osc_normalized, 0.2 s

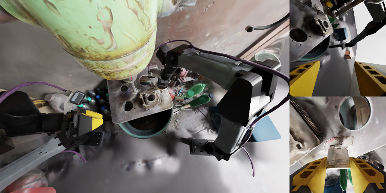R 364 -81 66, 0 20 -98, 99 -10 -2, 47. L 95 168 246, 20 -85 -48, -27 -52 81, 78. Camera 69 -11 551, 37 5 -93, 7 -100 -3

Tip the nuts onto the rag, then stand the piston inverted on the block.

[0.018, 0.022, 0.058, 0.064, -0.015, 0.001, 0.36, 0.000, 0.000, 0.000, 0.000, 0.000, 0.000, -0.68]
